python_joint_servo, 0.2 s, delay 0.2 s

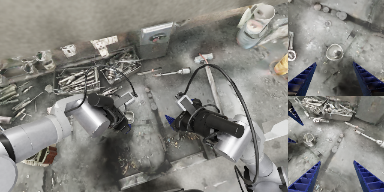R joints -20 -40 -1 -142 -51 90 -80, 391 -151 143, 61 42 -67, 58 -82 1, 79. L joints 54 167 55 -104 122 29 96, 411 52 90, 17 -34 -93, -88 -47 1, 85. Camera 197 5 885, 34 -7 -94, -19 -98 0
right.servo_j([-0.353, -0.696, -0.016, -2.474, -0.885, 1.573, -1.388])
right.gripper.move(0.079)
left.servo_j([0.936, 2.922, 0.953, -1.811, 2.138, 0.513, 1.670])
left.gripper.move(0.085)

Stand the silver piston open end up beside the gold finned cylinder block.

right.gripper.move(0.080)
left.servo_j([1.048, 3.061, 0.933, -1.700, 2.099, 0.419, 1.638])
